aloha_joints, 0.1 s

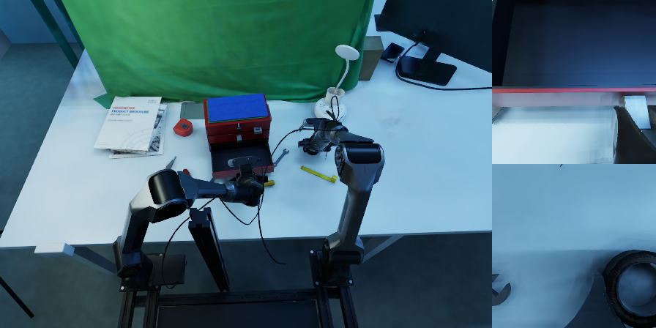R joints -1 116 -70 4 29 -7, 442 -306 13, 33 1 -94, 2 -100 0, 51. L joints -70 120 -73 61 52 -114, 299 -30 48, 68 8 -73, 12 -99 0, 16. Camera -199 -25 914, 54 -1 -84, -2 -100 0
[-1.217, 2.096, -1.275, 1.057, 0.906, -1.987, 0.16, -0.021, 2.030, -1.230, 0.067, 0.501, -0.121, 0.51]

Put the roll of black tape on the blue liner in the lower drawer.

[-1.217, 2.098, -1.286, 1.038, 0.905, -1.966, 0.09, -0.021, 2.030, -1.230, 0.067, 0.501, -0.121, 0.10]
